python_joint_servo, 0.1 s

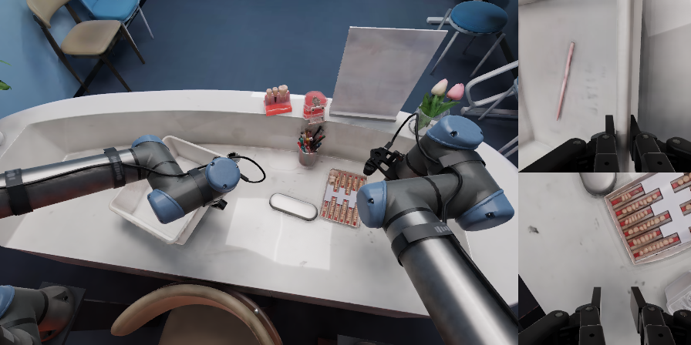R joints -75 -81 -119 -74 102 -42, 388 -454 183, -12 18 -98, 81 -55 -20, 28. L joints -135 -115 -91 -76 114 -30, 388 51 117, 15 43 -89, -29 -84 -46, 13. Camera 89 -236 869, 48 14 -86, 15 -99 -7
right.servo_j([-1.316, -1.408, -2.084, -1.289, 1.787, -0.735])
right.gripper.move(0.028)
left.servo_j([-2.361, -2.011, -1.589, -1.334, 1.998, -0.516])
left.gripper.move(0.013)

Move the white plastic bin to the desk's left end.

left.servo_j([-2.276, -1.908, -1.735, -1.304, 1.991, -0.543])
left.gripper.move(0.000)
